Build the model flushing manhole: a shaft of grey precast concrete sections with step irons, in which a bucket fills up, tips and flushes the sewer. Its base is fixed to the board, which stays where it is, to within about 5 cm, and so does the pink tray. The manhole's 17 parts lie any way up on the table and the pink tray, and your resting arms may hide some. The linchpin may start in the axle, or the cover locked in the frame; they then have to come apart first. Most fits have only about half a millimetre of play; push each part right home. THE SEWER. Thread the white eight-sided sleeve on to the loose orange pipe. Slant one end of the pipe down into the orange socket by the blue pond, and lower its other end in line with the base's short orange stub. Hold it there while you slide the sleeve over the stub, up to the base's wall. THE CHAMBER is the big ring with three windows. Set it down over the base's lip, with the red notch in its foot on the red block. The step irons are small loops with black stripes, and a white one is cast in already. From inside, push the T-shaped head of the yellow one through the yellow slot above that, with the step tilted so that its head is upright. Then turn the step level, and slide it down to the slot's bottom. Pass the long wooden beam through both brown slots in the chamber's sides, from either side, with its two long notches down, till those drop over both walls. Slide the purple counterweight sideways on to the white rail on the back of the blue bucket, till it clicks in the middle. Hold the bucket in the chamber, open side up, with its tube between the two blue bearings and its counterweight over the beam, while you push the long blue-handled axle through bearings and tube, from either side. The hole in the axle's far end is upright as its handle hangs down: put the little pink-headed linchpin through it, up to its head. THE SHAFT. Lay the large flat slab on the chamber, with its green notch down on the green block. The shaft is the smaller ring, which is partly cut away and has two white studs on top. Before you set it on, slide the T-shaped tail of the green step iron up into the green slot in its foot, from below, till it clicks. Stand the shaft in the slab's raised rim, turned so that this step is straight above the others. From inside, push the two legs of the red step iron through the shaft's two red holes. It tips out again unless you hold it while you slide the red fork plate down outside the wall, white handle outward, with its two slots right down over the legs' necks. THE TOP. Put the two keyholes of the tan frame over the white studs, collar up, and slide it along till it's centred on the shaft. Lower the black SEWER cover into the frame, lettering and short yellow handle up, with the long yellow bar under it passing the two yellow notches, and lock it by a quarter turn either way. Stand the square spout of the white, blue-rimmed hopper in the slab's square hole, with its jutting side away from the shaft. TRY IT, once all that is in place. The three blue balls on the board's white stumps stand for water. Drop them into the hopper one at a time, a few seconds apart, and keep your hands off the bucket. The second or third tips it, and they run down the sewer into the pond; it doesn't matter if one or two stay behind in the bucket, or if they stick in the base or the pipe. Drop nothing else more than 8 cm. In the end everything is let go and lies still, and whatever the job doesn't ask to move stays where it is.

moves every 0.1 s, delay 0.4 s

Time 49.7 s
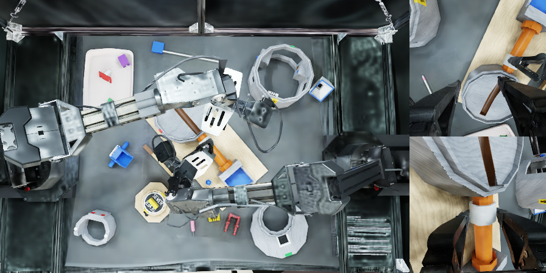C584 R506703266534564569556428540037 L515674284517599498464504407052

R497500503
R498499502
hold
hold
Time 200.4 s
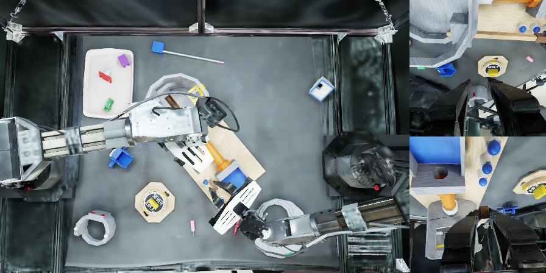C584 R509690236451578539432494427013 L483666256479596483571503429022

R491497522503502501490
R491497522503502501490
R491497522502502501490
R491497522502502501490
R491497522503502501490
R491497522503502501490
R500500500500500500490
hold
R499500503
R499499503
R501500501
R502500499
R503497499501499500490
R504495500501499499490
R502495500
R501497499
R500498498
hold
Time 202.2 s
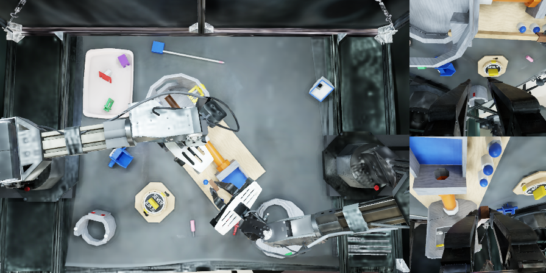C584 R510689236451578539433495426013 L483666256479596483571503429022

R500499498
R500499498
hold
R500500498
R500500498
R500500498
R499499498
R500500498
R499499498
R496500504
R493501510501500501490
R491501513501501502490
R489501516
R488501519501501502490
R487501521502500502490
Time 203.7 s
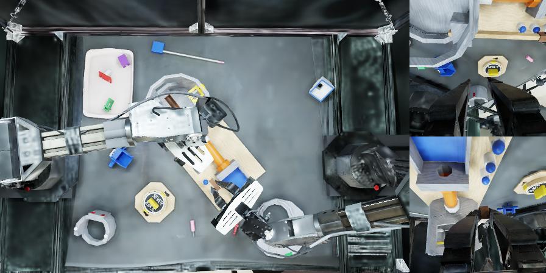C584 R510689236451578539433495426012 L483666256479596483571503429022

R488501520502501502490
R490501521503501502490
R491501522503502501490
R492501521503502501490
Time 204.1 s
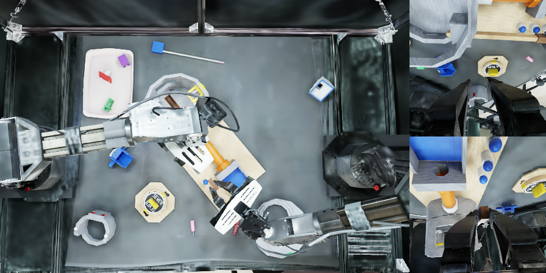C584 R509689236449578537434493425013 L483666256479596483571503429022

R491501521503502501490
R491501522503502501490
R491501522503502501490
R492501521503502500490
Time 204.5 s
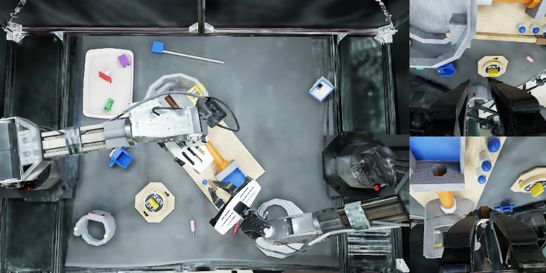C584 R509689236449578537434492425013 L483666256479596483571503429022

R492501521503502500490
R492502521503502500490
R492502522503502500490
R492502521503502500490
R492501522503502500490
R500500500500500500490
hold
R499500503
R499500503
R499500503
R496500507
R494501511501500500490
R492501514502499500490
R490500517
R489500520
R487500523503499501490
R488500522503500501490
R489499522503501501490
R490499522503501501490
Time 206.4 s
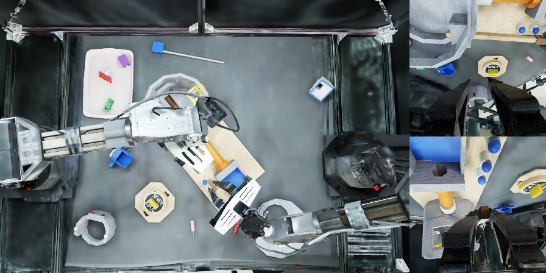C584 R508689236449578536436493424013 L483666256479596483571503429022

R490499522503501501490
R491499522504501501490
R491500522504501500490
R491500522504501501490
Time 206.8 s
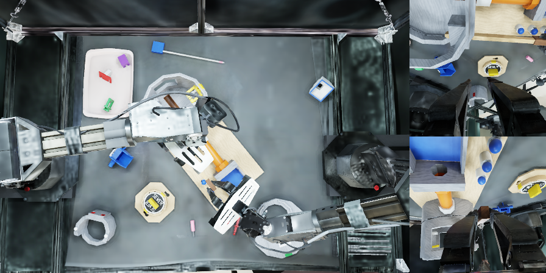C584 R508689236448578535436492423013 L483666256479596483571503429022

R491500522504502501490
R491500522503502500490
R492500521503502500490
R492500522503502500490
R492500522503502500490
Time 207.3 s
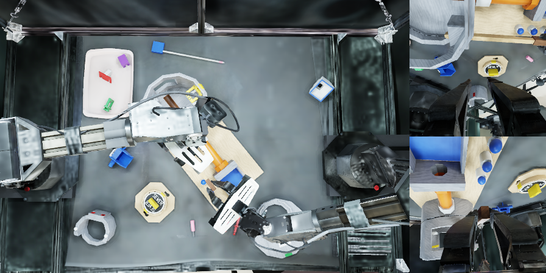C584 R507689236447578535437492423014 L483666256479596483571503429022

R492500522503502501490
R492500522503502501490
R500500500500500500490
hold
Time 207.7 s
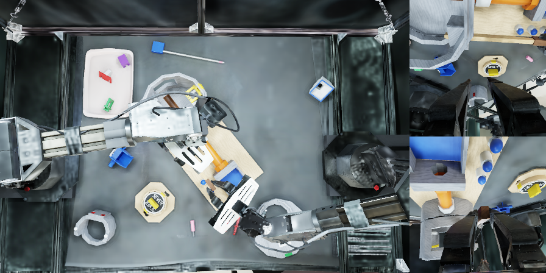C584 R507689236448578535437492423014 L483666256479596483571503429022

R499500503
R498500503
R498499503
R497500507
R494499510502500501490
R493499514
R492499517504500500490
R490498520504500500490
R488497522505500501490
R489498522504500501490
R489498521504500501490
R489498521504501501490
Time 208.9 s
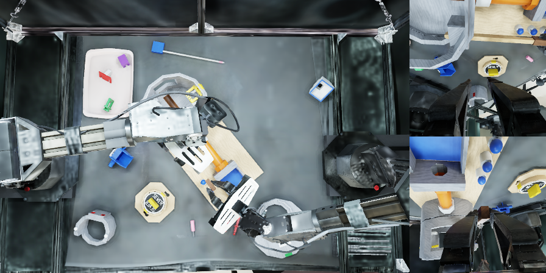C584 R507689236448578535437492422014 L483666256479596483571503429022

R490498521504501501490
R490499521504501500490
R490498521504501500490
R490499521504501500490
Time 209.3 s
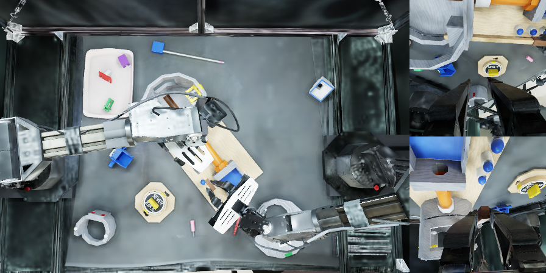C584 R507689236447578534438493422014 L483666256479596483571503429022

R490499521503502501490
R490498521503502501490
R490499521503502501490
R490499521503502501490
R490498521503502501490
R490498520503502501490
R490498520503502501490
R490499521503502501490
R490499521503502501490
R490498520503502501490
R490498521503502501490
R490498521503502501490
R490499521503502501490
R490498521503502501490
R491499521503502501490
R490498521503502501490
R500500500500500500490
hold
R500500503
R499500503
R499499504
R497499507
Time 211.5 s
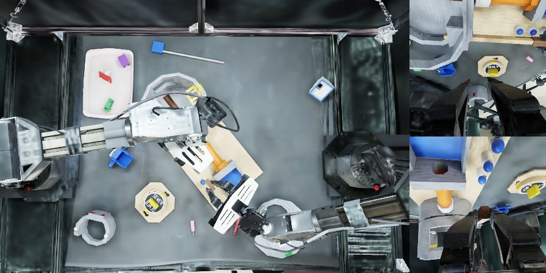C584 R507689236447578534438493421014 L483666256479596483571503429022

R494499510
R493499512
R491498514
R490498517501500500490
R488498519
R486496522
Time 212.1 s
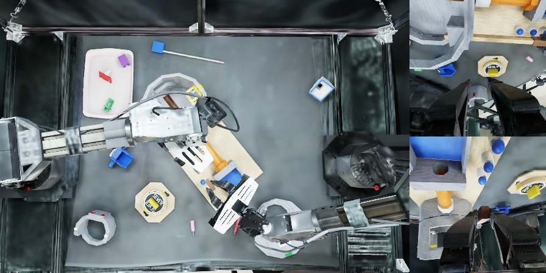C584 R507689236447578534439493421014 L483666256479596483571503429022

R485496524502501501490
R484496527503502501490
R483496529503502501490
R484497528503503501490
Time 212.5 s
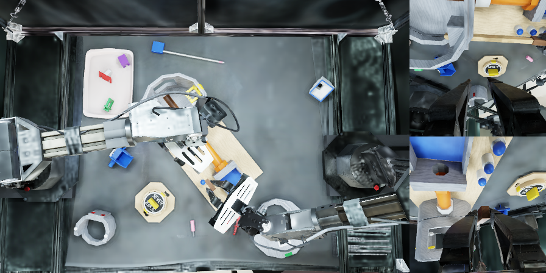C584 R507689236448579532440494420015 L483666256479596483571503429022

R486497527503503501490
R488497526502503501490
R489498526502503501490
R490498526503503501490
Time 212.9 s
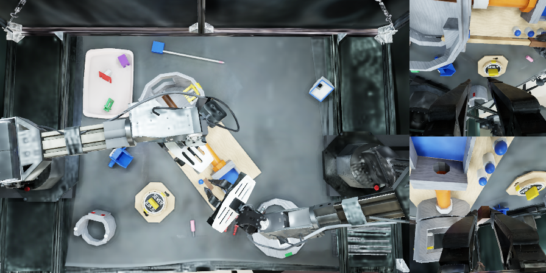C584 R505689237448579532441494419015 L483666256479596483571503429022

R490497525503503501490
R489497525503503501490
R489497525503504501490
R490497526503504501490
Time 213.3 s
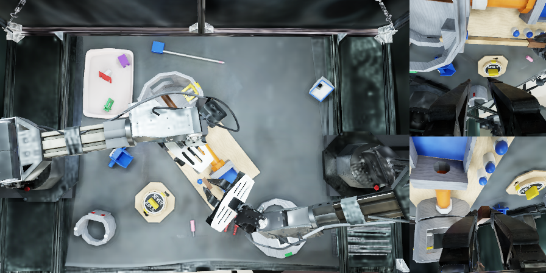C584 R505689237447579532442494419015 L483666256479596483571503429022

R490497526503504501490
R490497526503504501490
R490497525503503501490
R490497525503503501490
R490497526503503501490
R500500500500500500490
hold
R499500502
R499500504
R499500503
R502499502
R505498501499500500490
R504499498499501501490
R503501497499503502490
R502501497499503502490
R503502498
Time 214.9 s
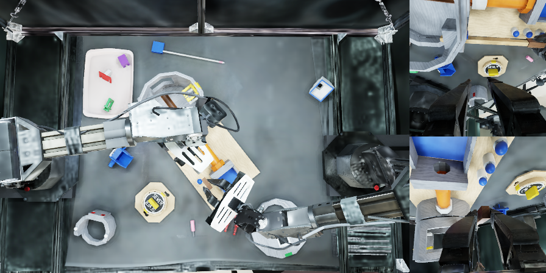C584 R505689237448579532441494419015 L483666256479596483571503429022

R503503500
R502503500
R502502499
R502502499
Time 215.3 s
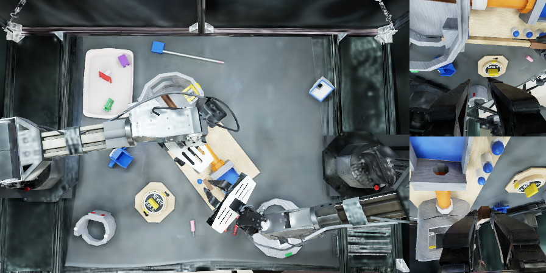C584 R505688236446578532440491421015 L483666256479596483571503429022

R502502500
R502501499
R502502500
R501502499
hold
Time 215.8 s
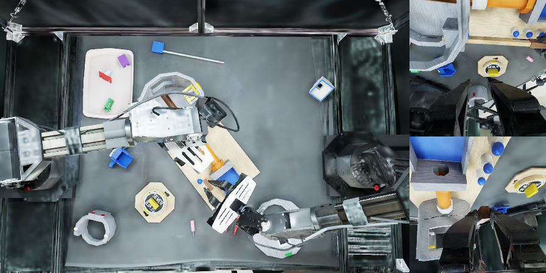C584 R506689236446578532440491421015 L483666256479596483571503429022

hold
R497500505
R493499511501500499490
R491499514
R488499516501501499490
R486498518
R485498521502502499490
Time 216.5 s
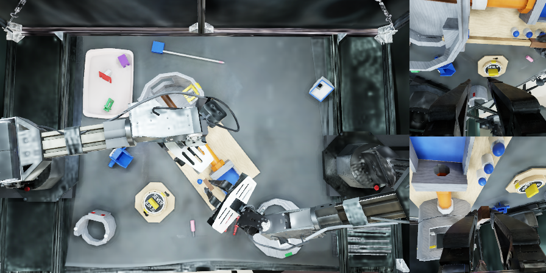C584 R506689236447578532440492421014 L483666256479596483571503429022

R486498519
R487497518
R489497519
R489496519
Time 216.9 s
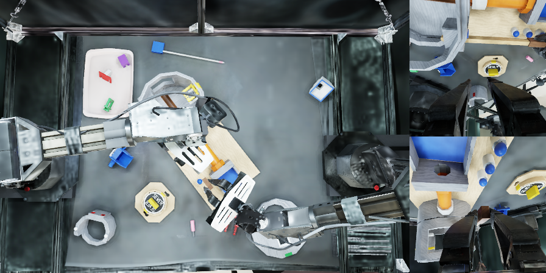C584 R505689237448580532440493420015 L483666256479596483571503429022

R489496519
R489496519
R489496519
R489496519
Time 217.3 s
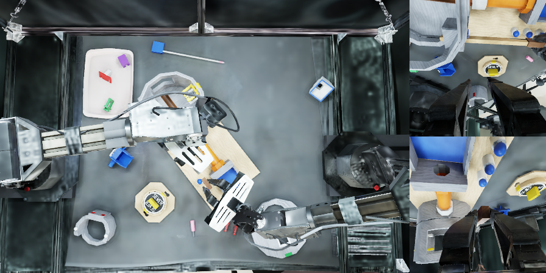C584 R505690237449580532440493420015 L483666256479596483571503429022

R489496519
R489496519
R489496519
R489496519
R489496519
R500500500500500500490
hold
R499499503
R499499503
R499499503
R497499506
R494498510501500499490
R493497512
R490496515501500498490
R488495517
R486495519501501498490
R487496519
R487496520
R488496520
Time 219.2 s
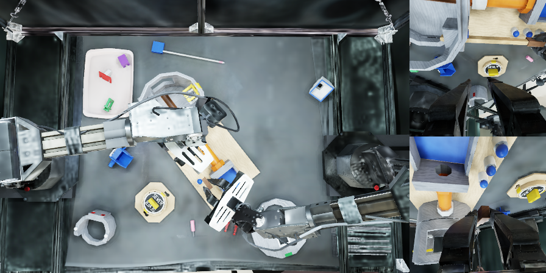C584 R505690237451582530441495420015 L483666256479596483571503429022

R488496520
R488496520502501502490
R488496520502501502490
R488495520502502502490
